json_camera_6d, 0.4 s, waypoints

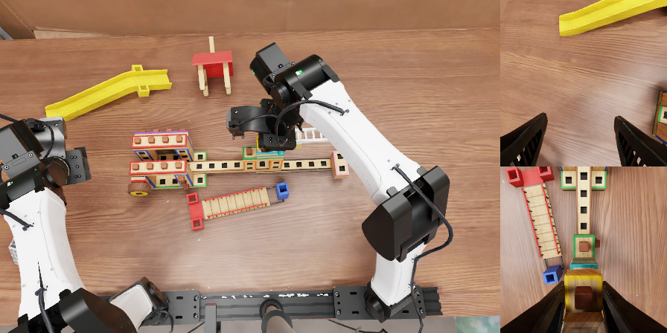R 33 -54 761, -24 33 91, -4 -94 33, 31. L -400 -10 752, -30 -18 94, 95 -16 27, 65. Camera 872, -1 -34 -94
{"right": {"position": [0.033, -0.054, 0.761], "rotation": [-0.970, -0.039, -0.241, -0.044, -0.943, 0.329], "gripper": 0.031}, "left": {"position": [-0.400, -0.010, 0.752], "rotation": [-0.099, -0.972, -0.214, 0.949, -0.157, 0.272], "gripper": 0.065}}

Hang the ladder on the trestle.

{"right": {"position": [0.034, -0.053, 0.768], "rotation": [-0.972, -0.038, -0.232, -0.044, -0.940, 0.338], "gripper": 0.000}, "left": {"position": [-0.399, -0.010, 0.752], "rotation": [-0.098, -0.972, -0.213, 0.950, -0.155, 0.271], "gripper": 0.065}}
